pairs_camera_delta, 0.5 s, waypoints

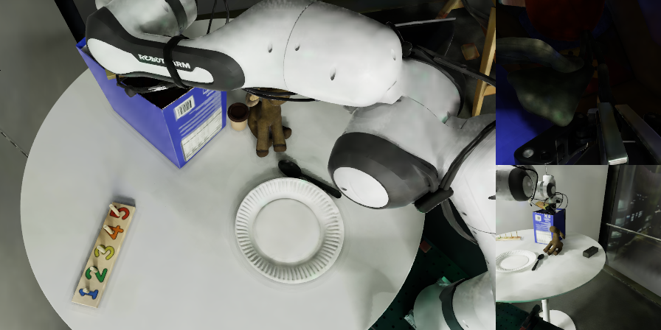R -239 -195 855, -13 37 92, -94 25 -23, 5. Camera 798, 1 -45 -89

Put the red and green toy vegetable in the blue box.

position x=-3 y=-1 z=+1 rotation rx=+0.1 ry=-0.1 rz=+0.0 grip=+21
